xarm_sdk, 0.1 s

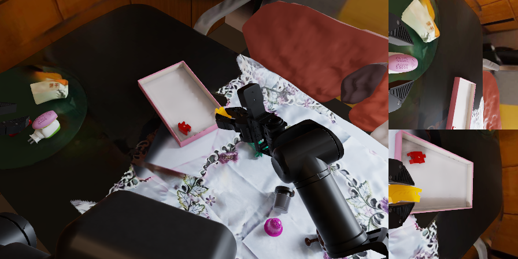R 587 39 94, 47 64 -61, 81 -59 1, 28. L 360 563 149, 80 -30 -53, -35 -94 0, 58. Camera 25 -70 876, 52 19 -83, 34 -94 0
right.set_servo_cartesian([586.6, 38.9, 94.5, 179.3, -52.4, 54.2])
right.set_gripper_position(222)
left.set_servo_cartesian([359.5, 563.3, 148.5, -179.8, -58.3, -20.6])
left.set_gripper_position(458)

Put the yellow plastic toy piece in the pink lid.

right.set_servo_cartesian([597.6, 72.9, 84.3, 179.3, -52.3, 54.4])
right.set_gripper_position(0)
left.set_servo_cartesian([359.7, 563.3, 148.8, -179.7, -58.3, -20.7])
left.set_gripper_position(471)
